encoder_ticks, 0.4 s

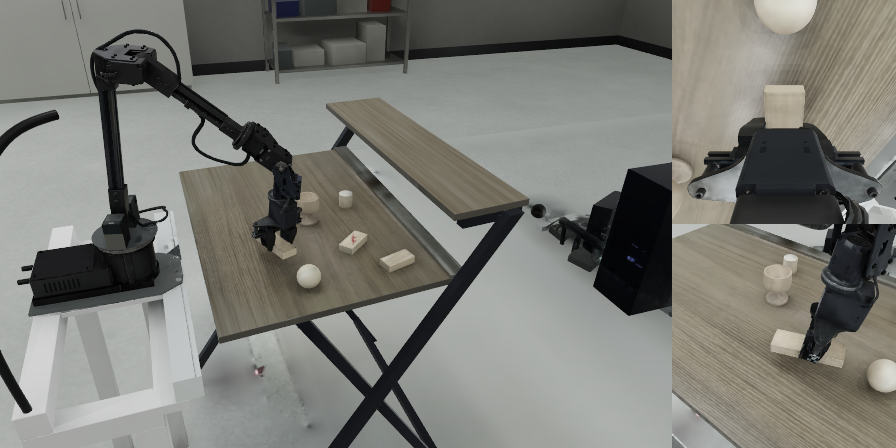R joints -13 6 33 6 56 51, 251 -37 47, -8 13 -99, -92 -38 3, 29. Camera 97 -849 554, 27 82 -50, 95 -31 0
1900,2117,2427,2120,2690,2632,29

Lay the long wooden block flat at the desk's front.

1797,2074,2534,2161,2601,2758,18
